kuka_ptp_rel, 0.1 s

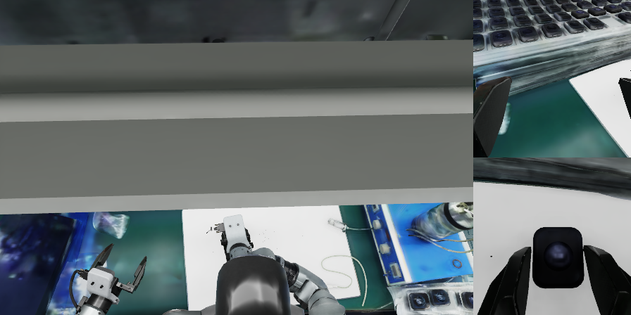R joints -41 -5 48 -16 78 43 -84, 243 37 60, 65 13 -75, 19 -98 0, 40. L joints 11 19 79 -41 -23 50 -83, 156 288 195, 91 -33 -25, -34 -94 1, 82. Camera 43 46 1050, 39 -1 -92, 1 -100 2

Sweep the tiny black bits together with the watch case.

R: PTP_REL {A1 0.02, A2 0.45, A3 1.76, A4 0.49, A5 -0.77, A6 0.20, A7 1.36}
R: GRIP(36.3)
